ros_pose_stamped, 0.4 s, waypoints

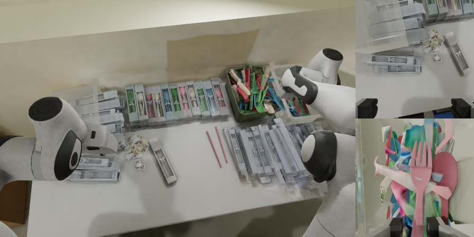R 685 -502 135, 1 0 -100, 17 -99 0, 25. L 334 301 314, 1 -3 -100, 2 -100 3, 78. Camera 71 30 1062, 47 -1 -88, 3 -100 2
right_pose: {position: {x: 0.6849, y: -0.5018, z: 0.1353}, orientation: {x: 0.997, y: 0.083, z: 0.003, w: 0.002}}
right_gripper: {position: 0.0250}
left_pose: {position: {x: 0.3341, y: 0.3006, z: 0.3144}, orientation: {x: 1.000, y: 0.010, z: 0.006, w: 0.014}}
left_gripper: {position: 0.0780}

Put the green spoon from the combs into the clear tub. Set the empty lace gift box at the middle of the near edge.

right_pose: {position: {x: 0.6809, y: -0.5006, z: 0.1400}, orientation: {x: 0.997, y: 0.083, z: -0.001, w: -0.002}}
right_gripper: {position: 0.0253}
left_pose: {position: {x: 0.3351, y: 0.2979, z: 0.3120}, orientation: {x: 1.000, y: 0.013, z: 0.006, w: 0.014}}
